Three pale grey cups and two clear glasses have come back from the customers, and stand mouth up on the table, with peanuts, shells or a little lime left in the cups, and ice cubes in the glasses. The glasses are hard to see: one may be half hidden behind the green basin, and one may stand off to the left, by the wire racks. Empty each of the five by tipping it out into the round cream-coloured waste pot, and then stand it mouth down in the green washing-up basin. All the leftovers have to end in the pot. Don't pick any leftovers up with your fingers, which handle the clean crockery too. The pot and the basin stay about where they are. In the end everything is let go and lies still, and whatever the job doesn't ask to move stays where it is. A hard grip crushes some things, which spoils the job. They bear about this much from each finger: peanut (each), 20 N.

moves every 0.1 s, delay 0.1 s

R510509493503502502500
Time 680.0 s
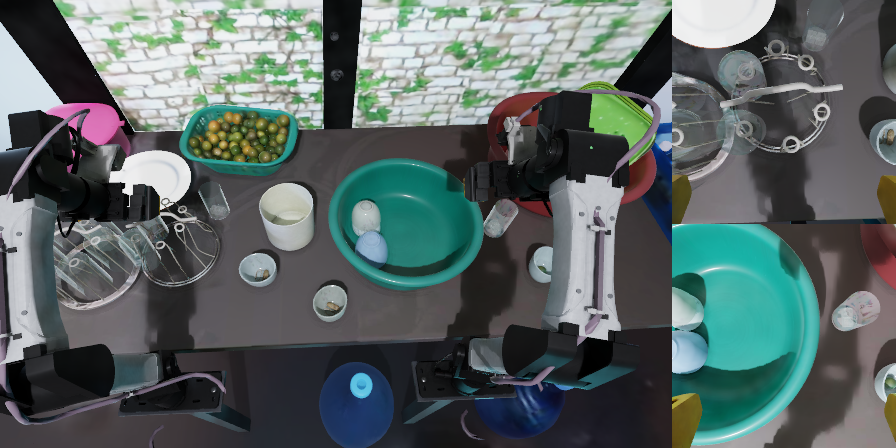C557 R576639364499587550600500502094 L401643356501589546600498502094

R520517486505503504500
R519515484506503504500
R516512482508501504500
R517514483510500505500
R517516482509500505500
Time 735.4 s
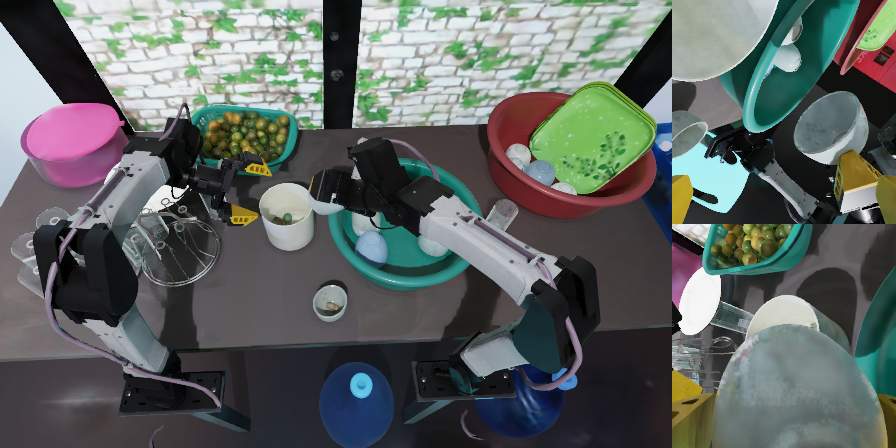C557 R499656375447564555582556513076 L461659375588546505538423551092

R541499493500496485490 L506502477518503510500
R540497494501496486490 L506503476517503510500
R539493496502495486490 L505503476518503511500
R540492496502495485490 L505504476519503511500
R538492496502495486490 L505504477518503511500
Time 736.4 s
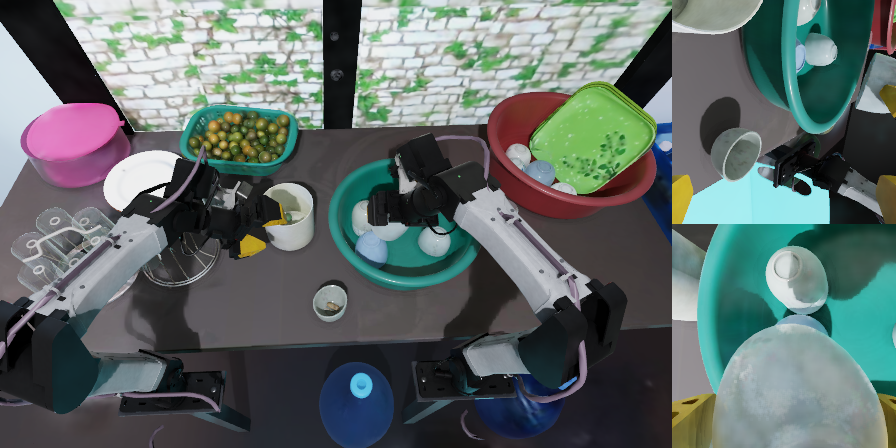C557 R530665365475589538597521514076 L468666355579558518557419510092

R533502499500497486490 L501509480517501510500
R530507499499497487490 L500510480519501510500
R529514496496497487490 L502513478522501511500
R525524493493498488490 L503518470524502513500
R519533492490498489490 L501518472526501513500
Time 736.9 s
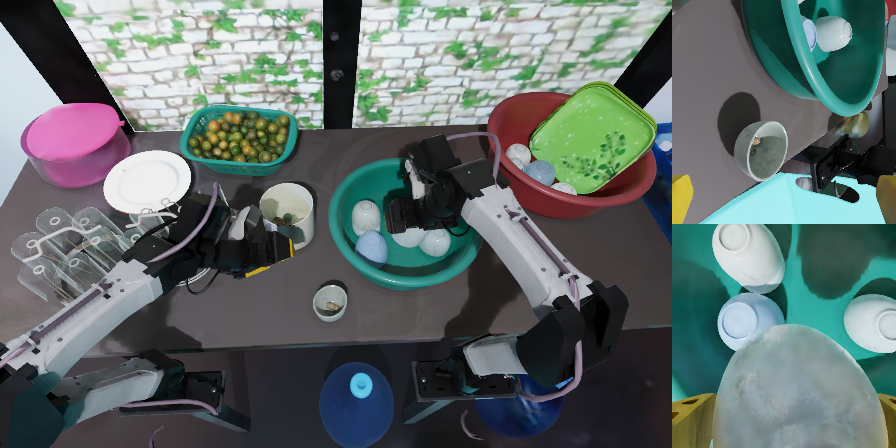C557 R541668363487594533598507517076 L472672343575560526565425486092

R513528493491499492490 L499520475527499513500
R510520496494500494490 L498522477527498513500
R509512497496500495490 L498522480528497513500
R509510498497501495490 L497522483528496513500
R509509498497501495490 L497521487529495512500
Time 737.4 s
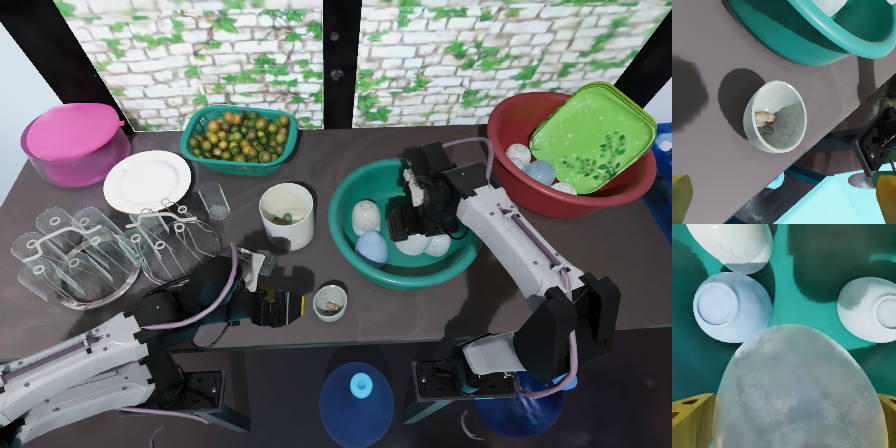C557 R542673362491596527598504519076 L476682326572559536569442456092

R509509498497501496490 L497519490529494512500
R508508498497501496490 L498518495529494512500
R505506498498500497490 L500516500530494511500
R502503499 L501517507529495512500
L500517511527496514500
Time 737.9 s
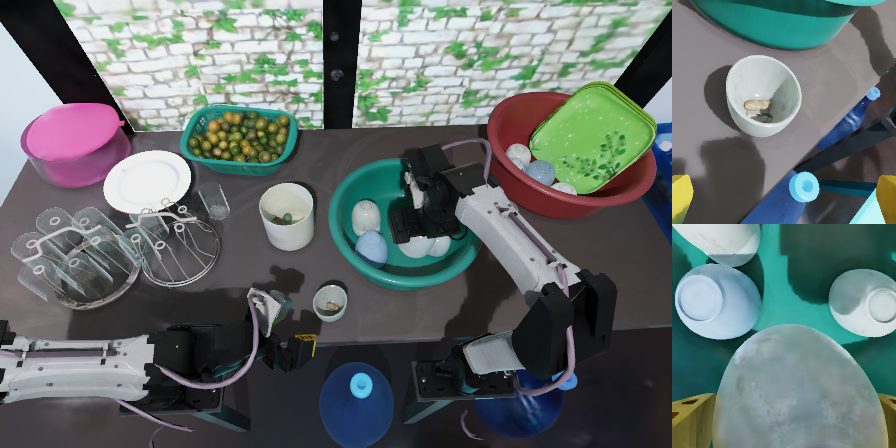C557 R544675361495597525598501518076 L481690316570551550570467436092

L498511513522496512500
L498507514517497510500
L499501515513498507500
L500501514510499506500
L500501513509499505500
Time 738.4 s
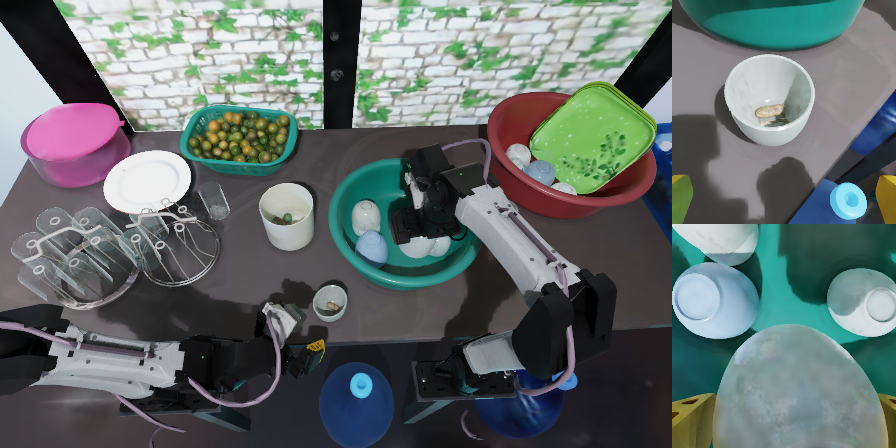C557 R545675361495597525598500518076 L484696318565548559571489430092

L500501513507499505500
L499502512506499505500
L501501512506500504500
L502499510505500502500
L500499508504499502500
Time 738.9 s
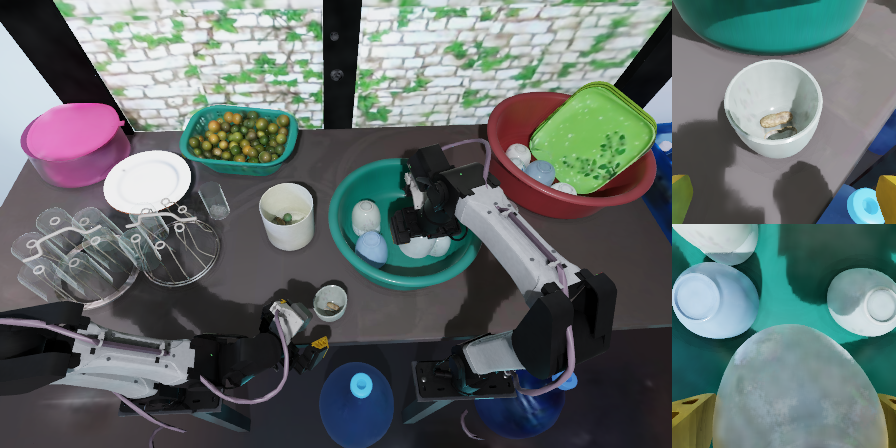C557 R545676361495597525598500518076 L486698321564547561570497428092

L498497506503499501500
L498496506503498501500
L498495506502498500500
L498495506502497500500
L498495505502498499500
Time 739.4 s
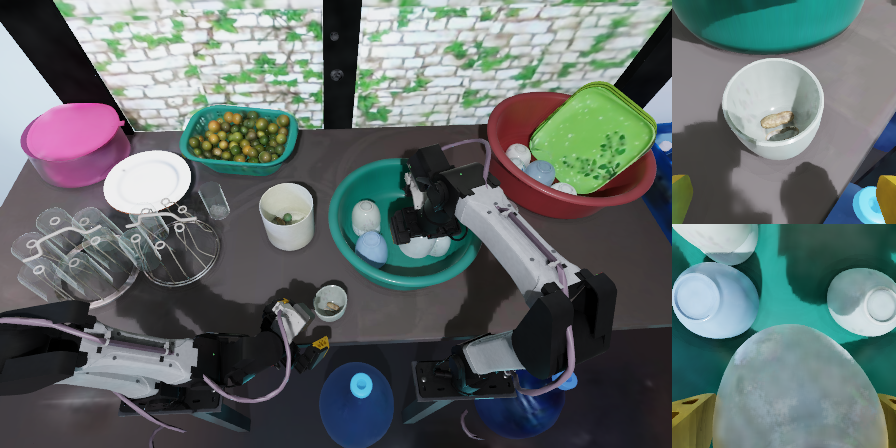C557 R545676361495597525598500518076 L486699321564547561569499428092

L499495504
L499495504
L499495503
L500496502
L500498501
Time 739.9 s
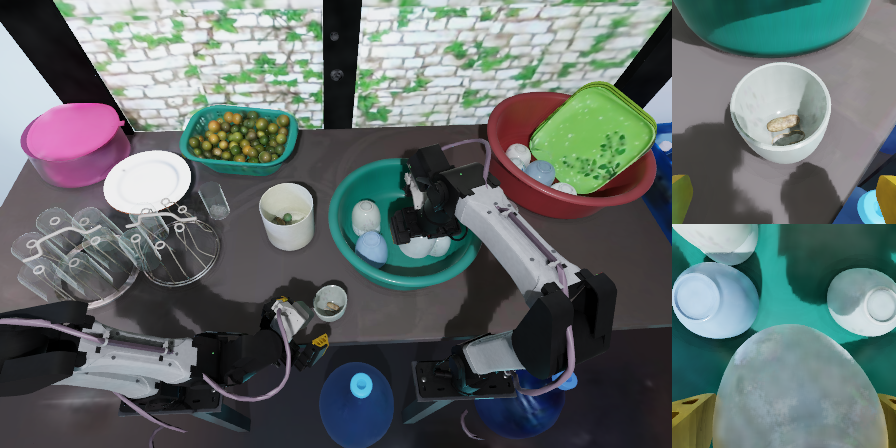C557 R545676361495597525598500518076 L485698322563547562570500428092

hold
hold
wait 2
R501515501 L506504507
R502530501 L511508514
R503531501 L512513513
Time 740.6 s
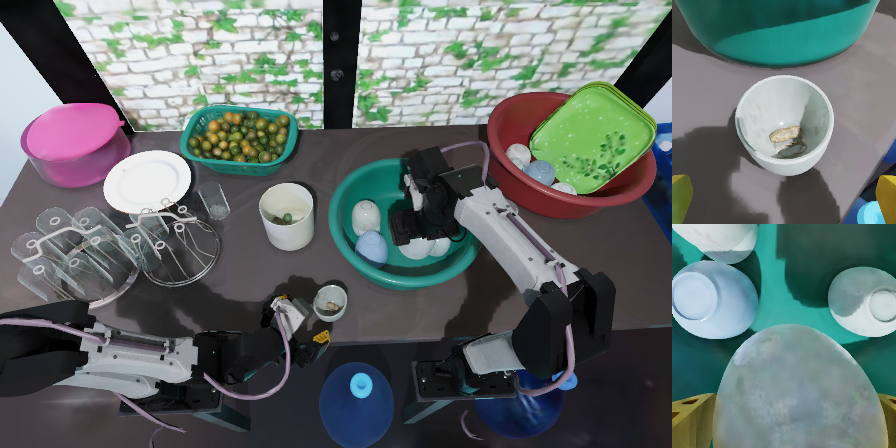C557 R545679361496597524598500518076 L486697325563544564571499430092

R504532501 L516513510499503503500
R503534504 L521508509499504501500
R502531502 L521506508499504500500
R502530500 L519507507499504500500
R500526502 L518506506499504500500
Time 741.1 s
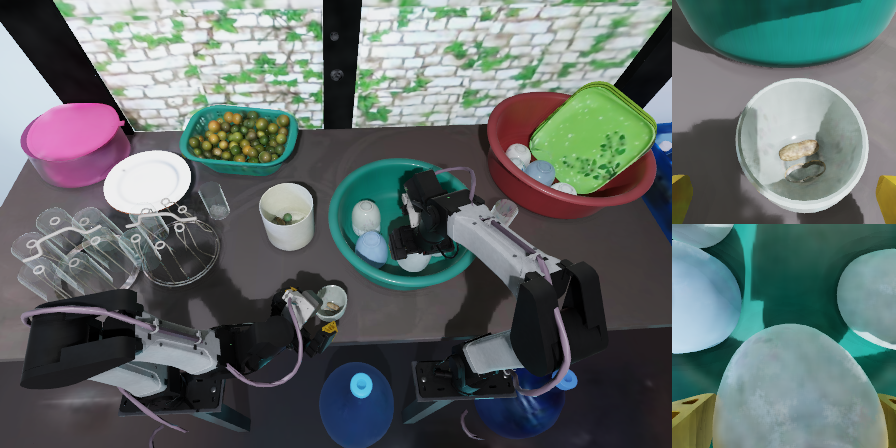C557 R546694361496597524598500518076 L490702331561545565572501431092

R500524502 L516506505498503501500
R500517501 L514504502498503500500
R500513502 L514503502499503499500
R499511503 L513504502499503499500
R499511503 L512504502499503500500
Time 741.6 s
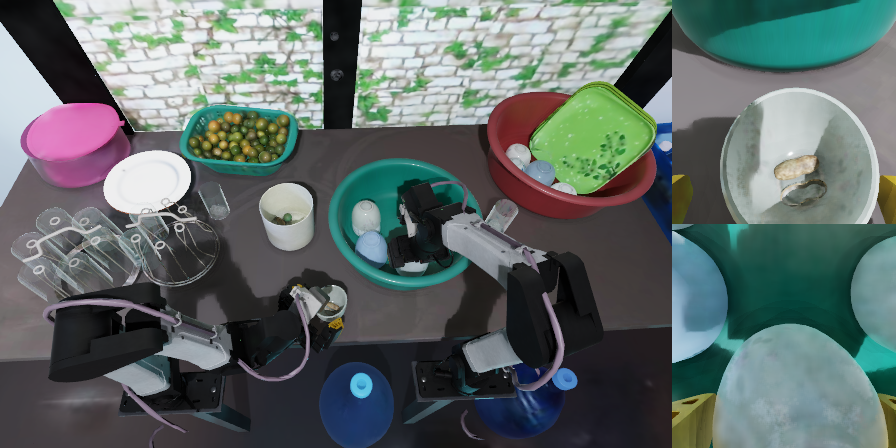C557 R546703361496597524598499518076 L493704333561545565572501431092

R500510502 L511503502499503500500
R500508503 L511502502499503500500
R500508503 L512503502499503500500
R499508503 L512503501499503500500
R499508502 L512503501499503499500
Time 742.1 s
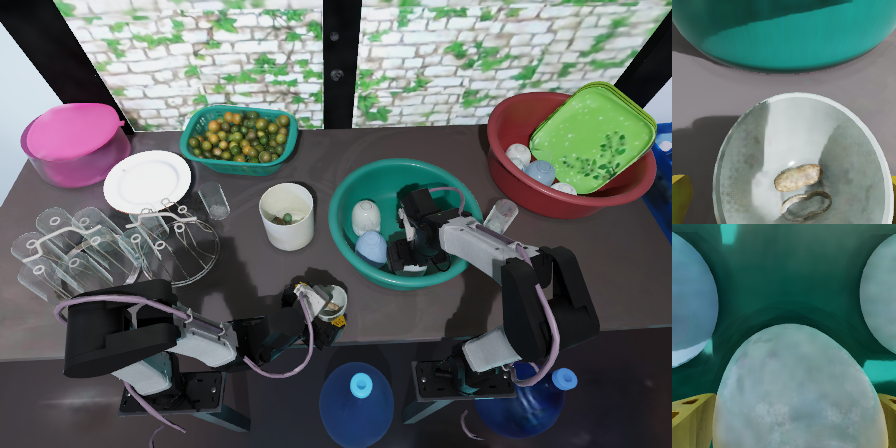C557 R546707361496597524598499518076 L494705335561546565572501431092

R499504503 L510502500499503499500
R499502503 L509502499498503500500
R499501503 L509502499498503500500
R499501503 L508501499498503500500
R499501502 L507502498
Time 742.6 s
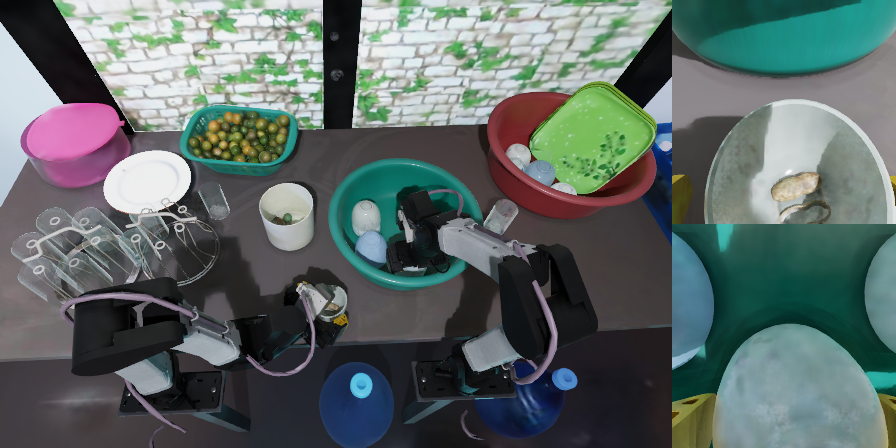C557 R546708361496597524598499518076 L495705335562545564572501430092

R499501502 L507503498
L506502498
L503503498
L502501499
hold
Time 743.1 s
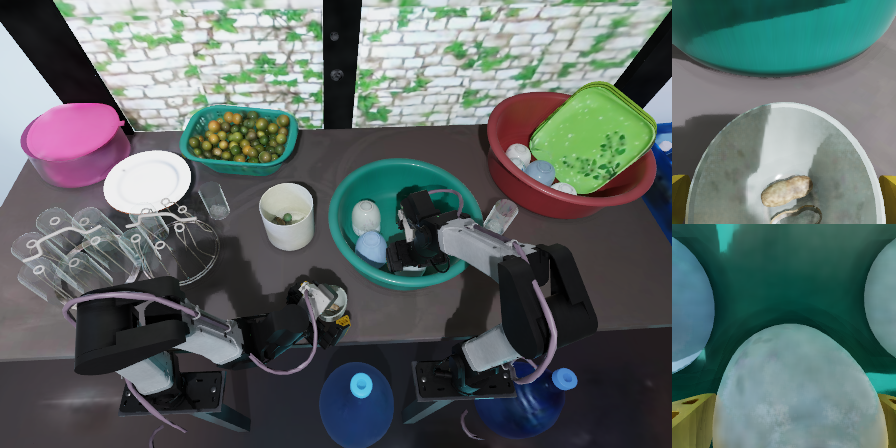C557 R546708362496597525598500518076 L497706335563546562570500429092

hold
hold
hold
hold
R500500500500500501519 L499500500501499500460
R500500500500500500519 L500500500501499500460
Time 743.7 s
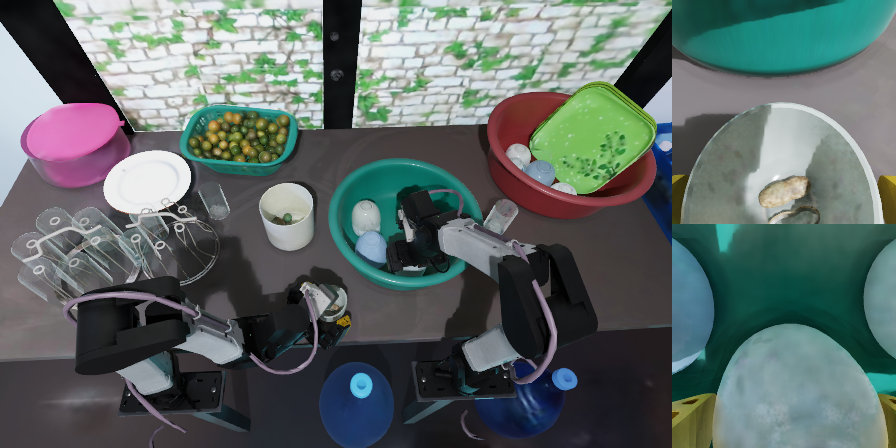C557 R546708362496597525598500518077 L497706335563547562570500429082

R500500500500500500516 L499500500501499500460
L499500500500499500460
L499500500500499500460
hold
R496479508505500502500 L500487501501499498490
R493459516510500504500 L500474502502499495490
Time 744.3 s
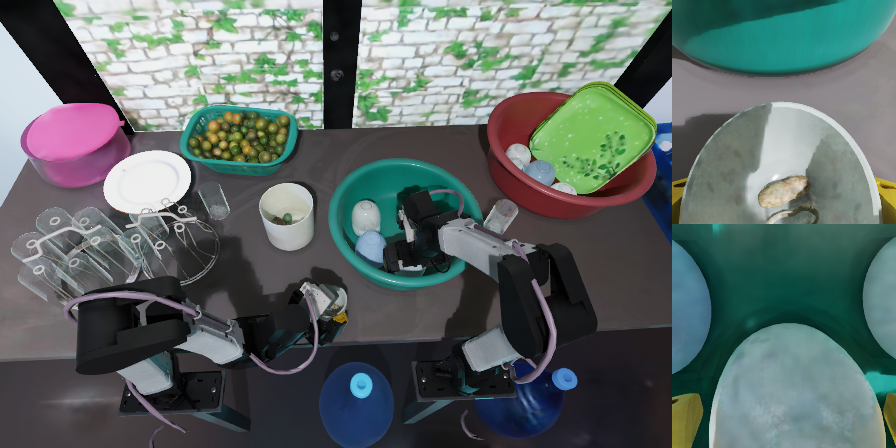C557 R546709362496597524598500518093 L497706335563547562570500429072

R494445516510500504500 L500464505500498492490
R494437517511500504500 L502455508498498489490
R496440510508500503500 L503453512494497486490
R497444506506500502500 L503452516491496483490
R491445508508501506500 L503455517488495482490
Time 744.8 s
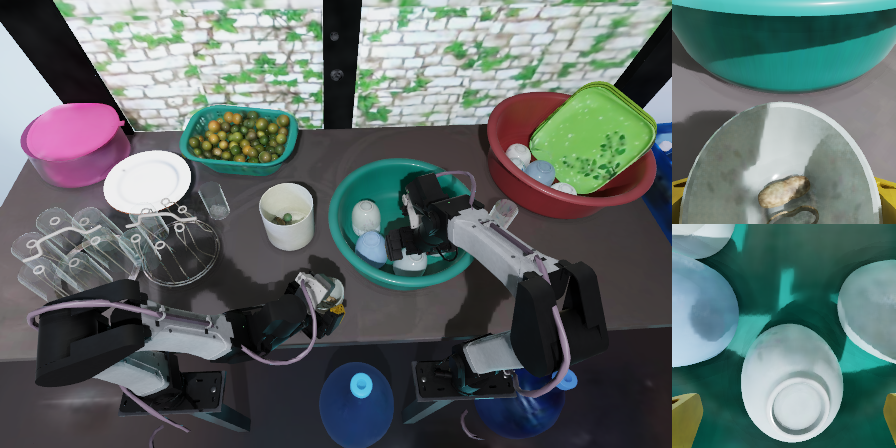C557 R546693363495596527598500518093 L495697338561548563573496432072

R485444511511503510500 L502457516486495482490
R478445511513504515500 L502458517484495481490
R473447511514505518500 L502458518484495481490
R476458507511504515500 L504464512488497483490
R472459508511505516500 L504465511488498483490
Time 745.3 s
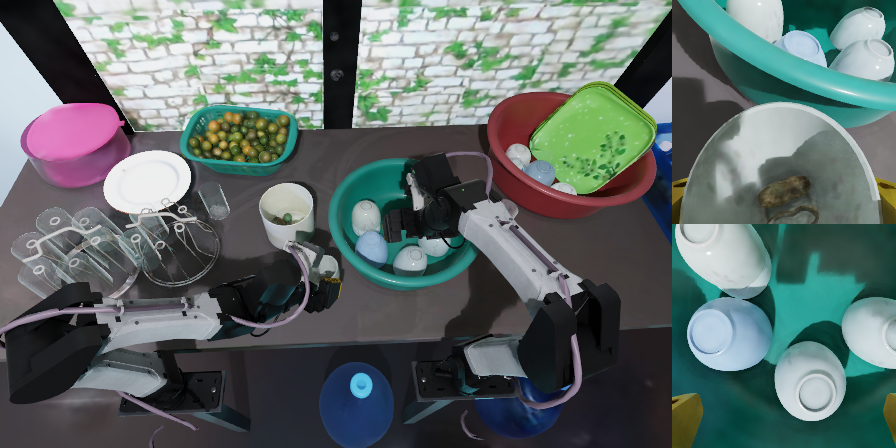C557 R541678366485592537598510515093 L493688346560552561579475444072

R468457509512506518500 L501467513486498484490
R470458509512505518500 L501467512488498485490
R469456508512506519500 L502464514489497484490
R466455508512506520500 L501465514488498484490
R468457507511505518500 L501467514489498485490
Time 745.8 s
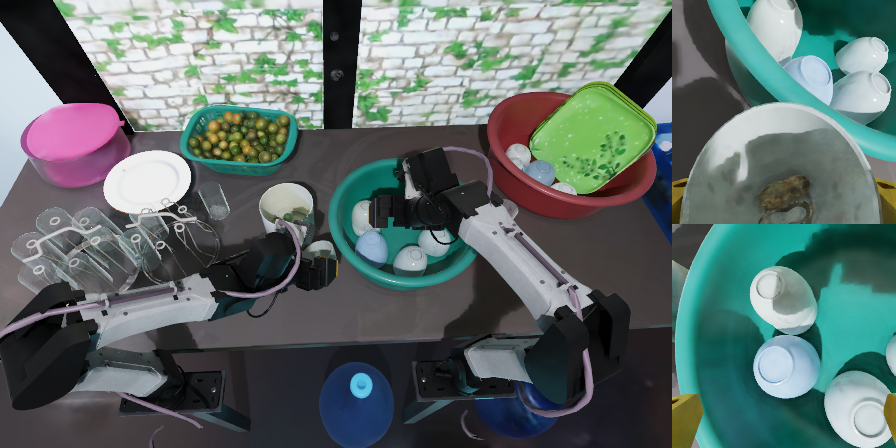C557 R531669370472582549596525512093 L491683353560556557580458457072

R468457506511506519500 L500468514488498485490
R465456507511506520500 L500470514487498485490
R468459505510506519500 L500474514488499486490
R469461504510506519500 L500476515487499487490
R467460505511507519500 L499479515485499487490
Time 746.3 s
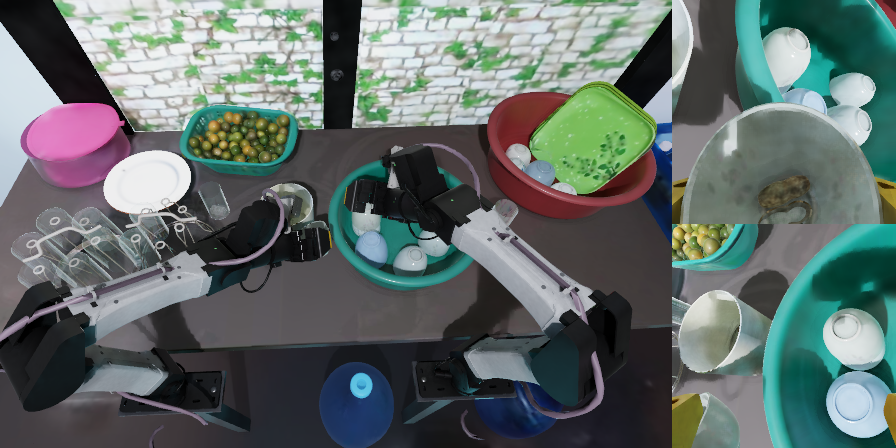C557 R517658373457567560589544514093 L488675361562558553577443471072

R472467504509507517500 L500479514487499488490
R474474502507508516500 L500477514487499487490
R476479503506508515500 L500478513487500488490
R477486501505507513500 L500479512488500488490
R486495502502507509500 L502481507491501489490
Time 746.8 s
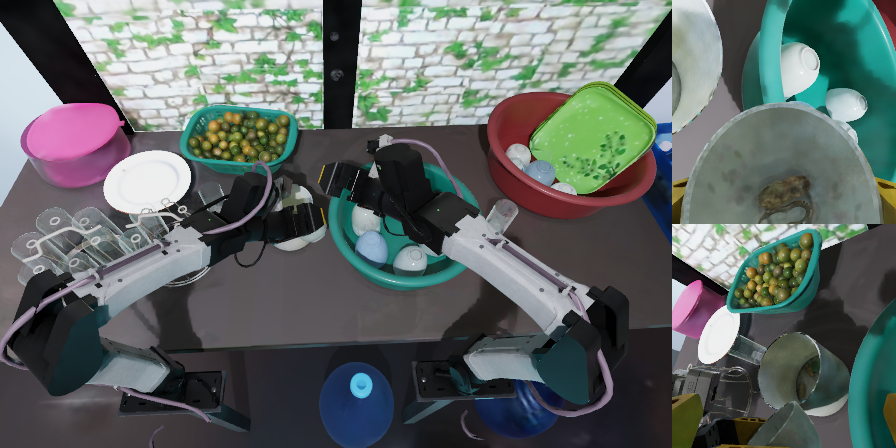C557 R503646375446546571576562519093 L484672368564562546574433488072

R489498502502506507500 L503483505492501490490
R489497502502506507500 L502484504493501491490
R488497501502505506500 L502484505494501492490
R491498500502505505500 L502484504495501492490
R493498500502504504500 L502485504495501492490
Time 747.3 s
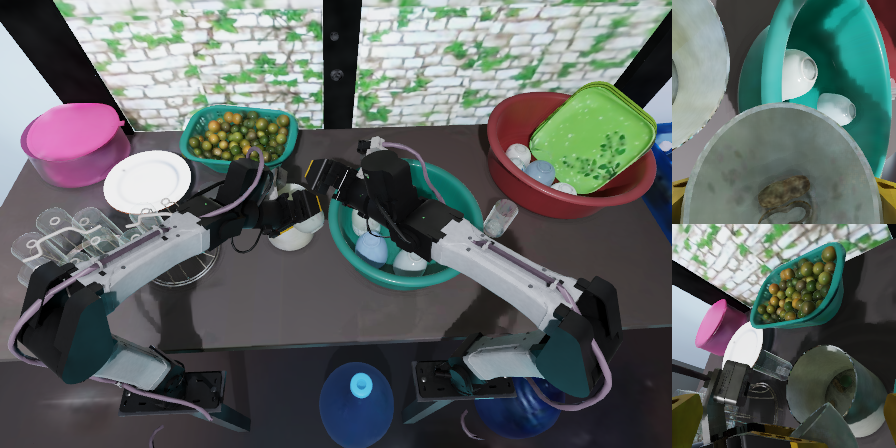C557 R496644376444536574570568520093 L483670372566563542570428497072

R493498500502504504500 L502485503495501493490
R493498501501504504500 L502486503496501493490
R493499500501504504500 L502485503496501493490
R495499500501504503500 L502486502497501494490
R497500500500503502500 L503487500498502494490
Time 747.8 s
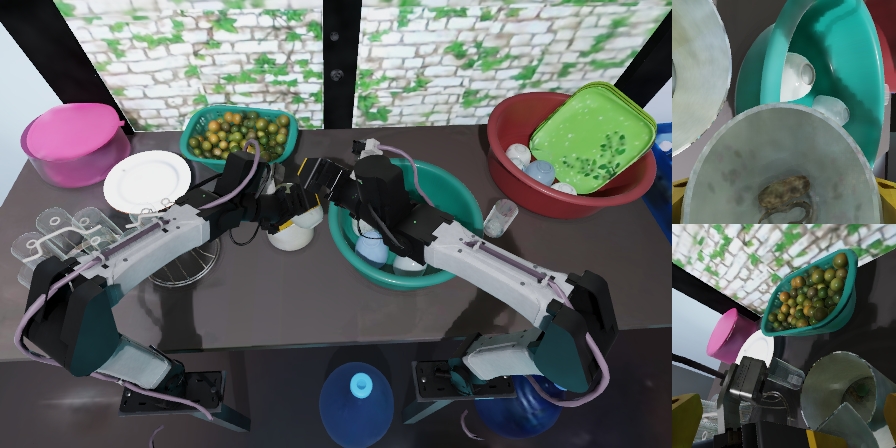C557 R493642376444531576567571521093 L483669374567563539567426503072

R500500500500503501500 L503487499499502495490
L503488498500502495490
L503488499500502495490
L503488499500502495490
L503489499500502496490
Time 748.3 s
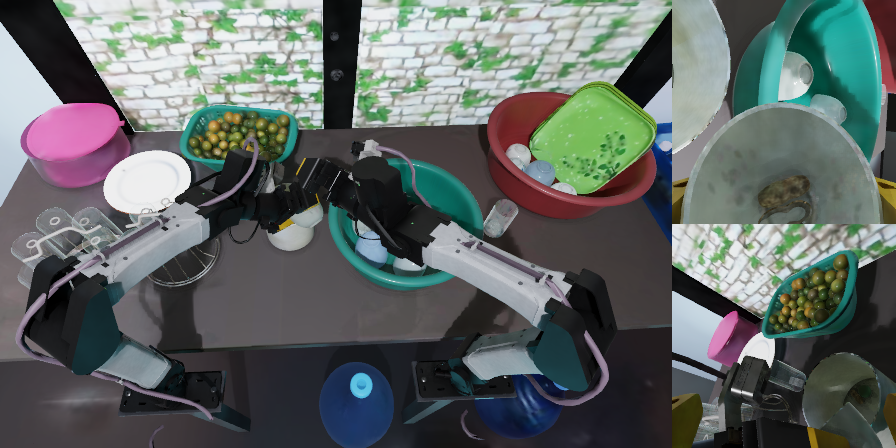C557 R493643376444530577567572520093 L483669374568562538566425504072

L502491499501502497490
L501494499
L500497500
L500497500
L500497500
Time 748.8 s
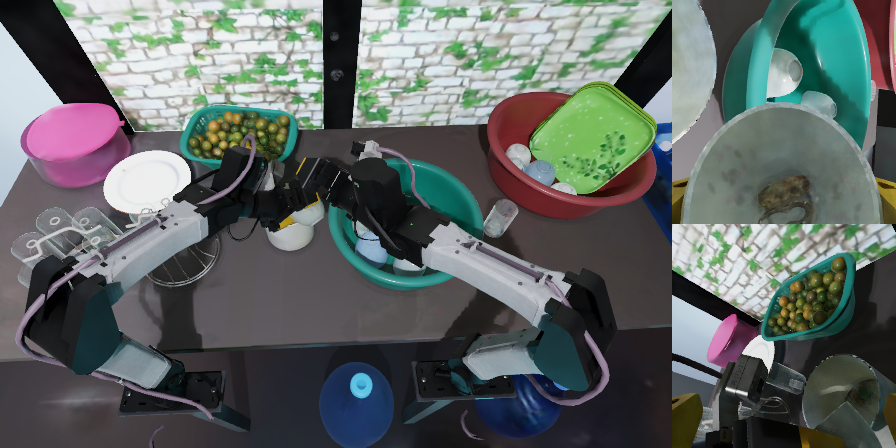C557 R493643376446530578567572519093 L484667374571561536564423504072

L500498500
L499498500
L499498500
L500498500
L499498500
L499498500
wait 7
L497500505495498498490
L495499510490497496490
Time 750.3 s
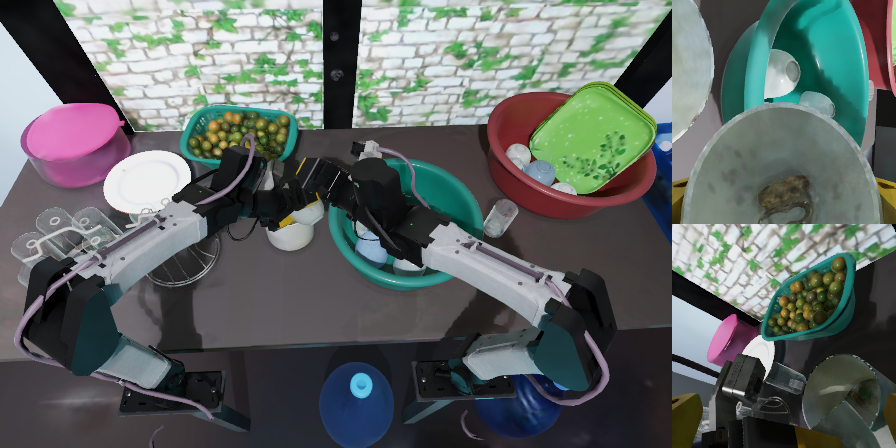C557 R493643376446530578567572519093 L483666374571560537564423503072

L494499513485497494490
L496504513481497493490
L498511510477498492490
L499511509475498490490
L500508508474497489490
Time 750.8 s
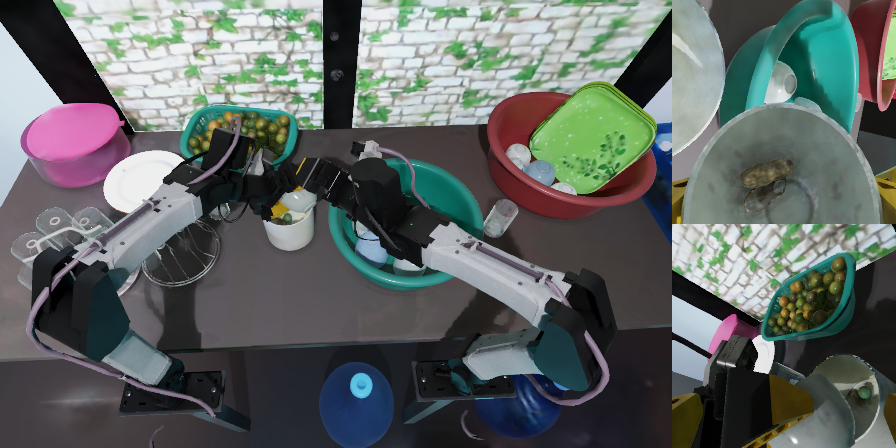C557 R493643376446530578567572519093 L479663379573561532558421518072

L501506506473497488490
L502506505473497487490
L502506505472497487490
L502507504471497487490
L502507503471497487490
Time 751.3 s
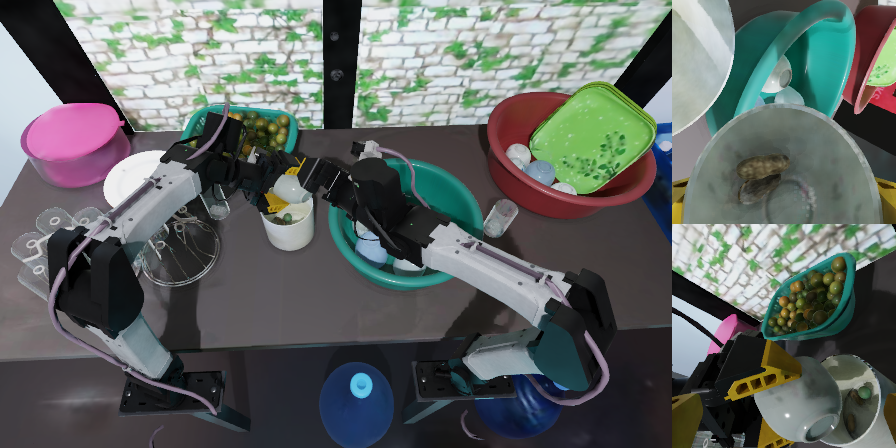C557 R493643376446530578567572519093 L477662383578558521546423544072

R496502502 L502506502471497486490
R494505503 L502505502470497486490
R491508505 L503505502470497486490
R490513506 L503505502471497487490
R490515507 L503505501471497487490
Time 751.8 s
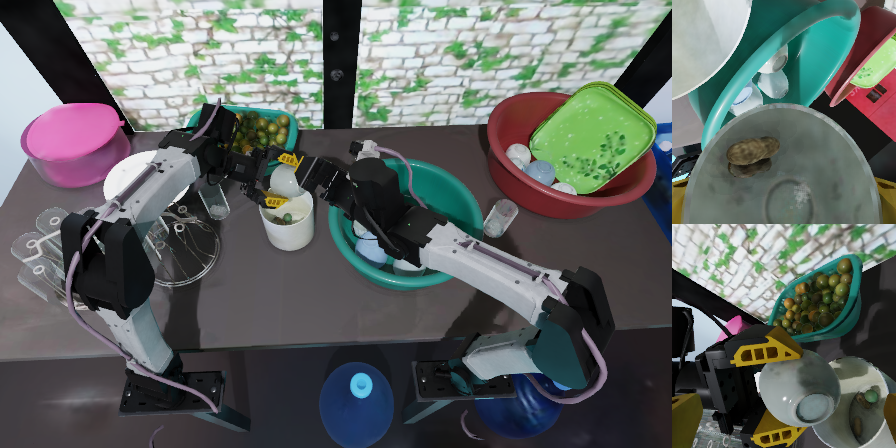C557 R491642377445528578566573520093 L475660386585552510532434568072

R490513507 L502505501471497487490
R491512507 L502505501472497488490
R491512507 L502505501473498488490
R491511508 L503506500479499491490
R491510508 L504508499484500493490
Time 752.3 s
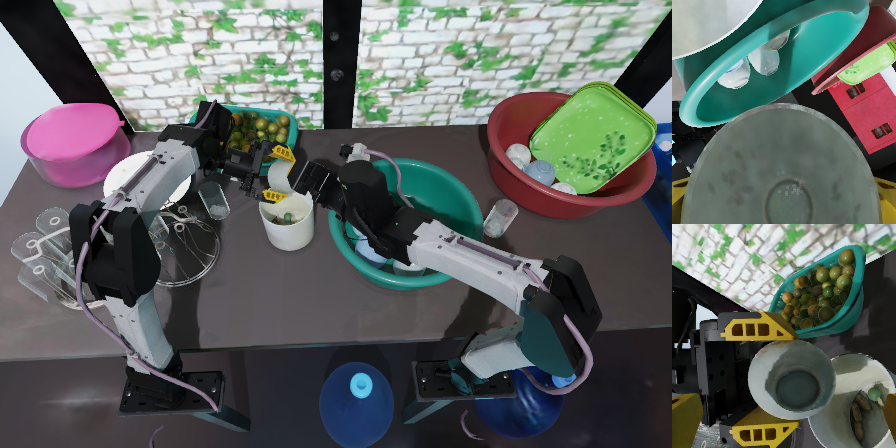C557 R487646378444529577566572520093 L474659387590543503521450584072

R491509509 L504509498488501495490
R492507509 L504510499490501496490
R492506510 L503510499490501497490
R491504510 L503511499490501497490
R491504510 L503510500493501498490
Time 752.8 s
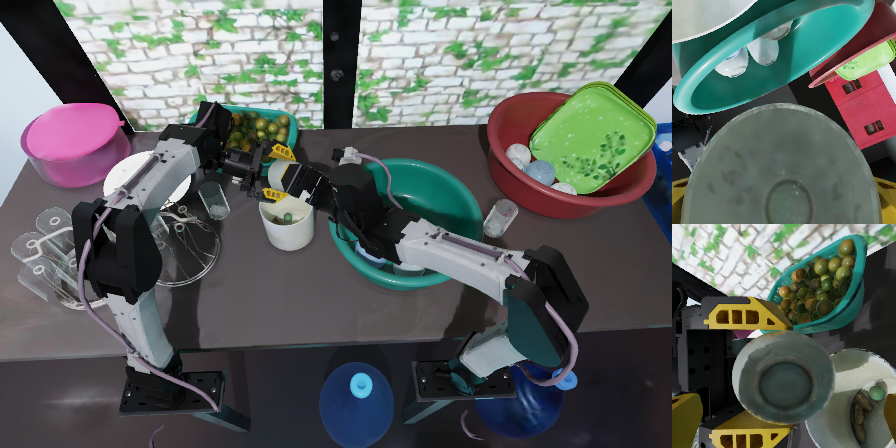C557 R484651380444531577567572520093 L475659387592540500520455587072

R490502510 L502506500496500499490
R488501512 L501501499
R487500513501502502500
R487499513502502502500
R490496511502502502500
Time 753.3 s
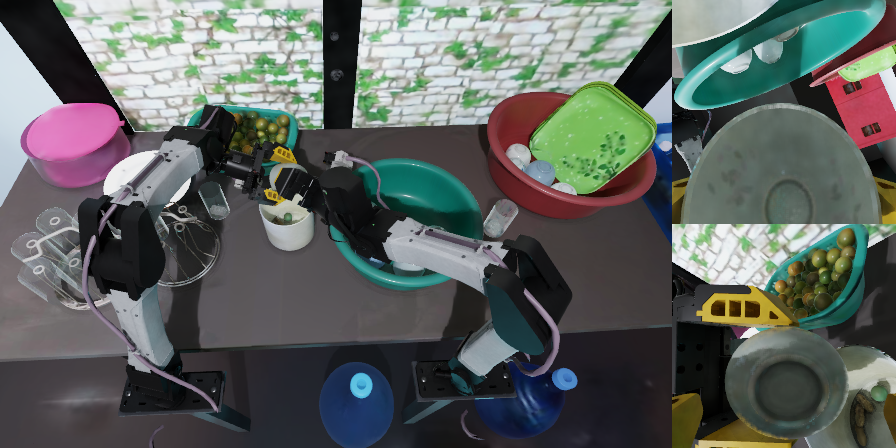C557 R480656382444532576567572519093 L475661387592539498519460590072

R490495510
R491494510502503501500
R491495511502503501500
R491496511501503501500
R491496511501502501500
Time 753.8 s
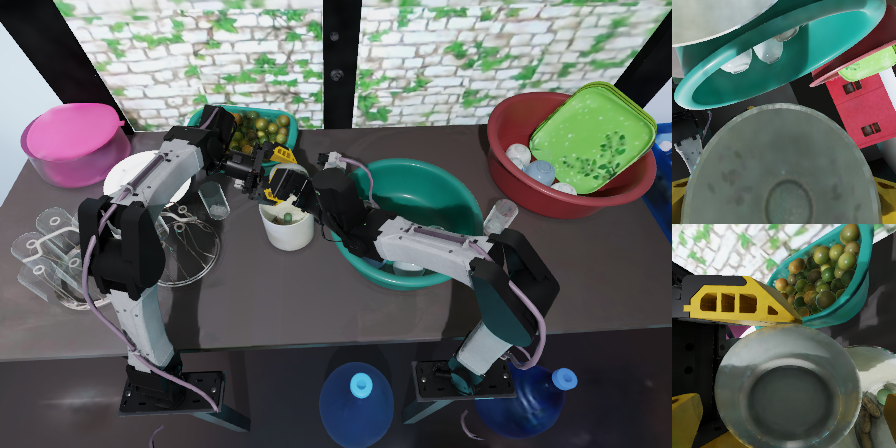C557 R477658384444532576567572519093 L475661387592539498519460590072

R493494510502502502500
R495492508502502502500
R496492507
R497493507
R497493507
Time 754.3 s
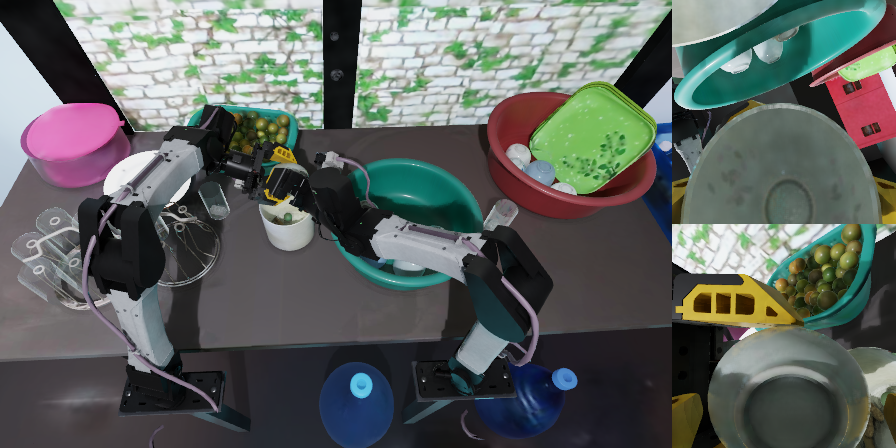C557 R475659385444531577567572519093 L475661387592539498519460590072

R497493506
R498494505
R499495504
R500498502
hold
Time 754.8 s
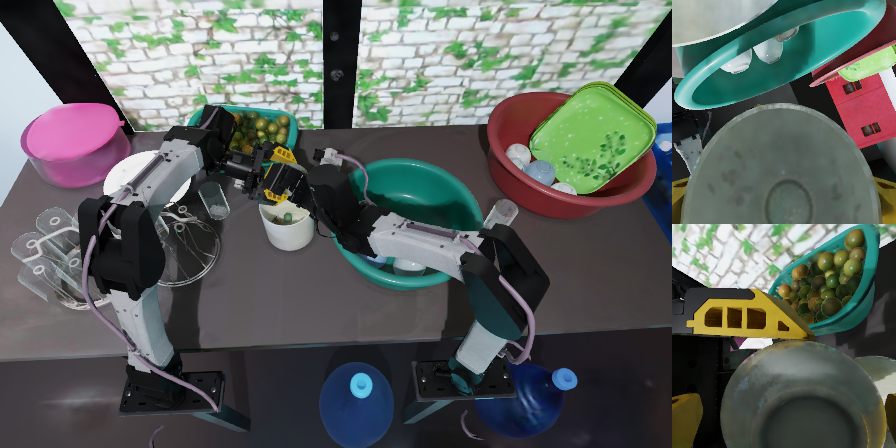C557 R475657386445530578566572519093 L475661387592539498519460590072

hold
hold
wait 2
R500501500500500500460
R500500500500500500460
R498498499500499500460
